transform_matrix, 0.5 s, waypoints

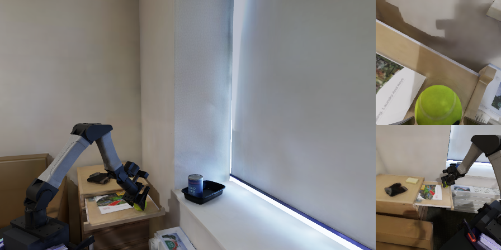R 473 -48 -9, 65 -8 -75, -11 -99 2, 74. Camera -462 -814 574, 88 45 -13, 46 -89 1
matrix: 0.750 -0.111 0.652 0.473 -0.073 -0.994 -0.085 -0.048 0.657 0.016 -0.753 -0.009; gripper: 0.074

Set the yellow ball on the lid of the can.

matrix: 0.723 -0.111 0.682 0.497 -0.069 -0.994 -0.088 -0.051 0.688 0.017 -0.726 -0.009
